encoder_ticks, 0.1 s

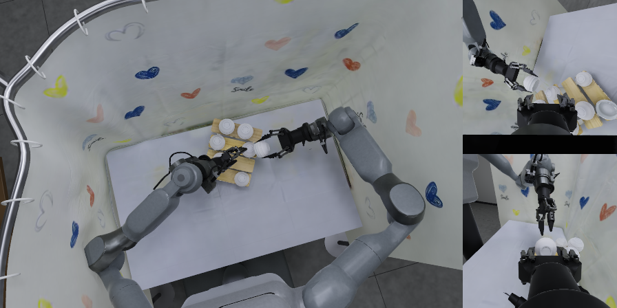R joints 17 24 -73 68 63 29 -74, 485 -228 253, 0 89 -45, 99 8 15, 61. L joints 5 -65 36 -97 26 -6 55, 483 -149 259, 19 -70 -69, -32 62 -72, 72. Camera 245 -47 1587, 19 -5 -98, -27 -96 0
2236,2326,1213,2825,2766,2373,1203,61,2110,1312,2456,941,2345,1984,2675,72

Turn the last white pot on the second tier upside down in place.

2272,2342,1207,2856,2673,2368,1214,50,2091,1315,2492,932,2382,1950,2702,70
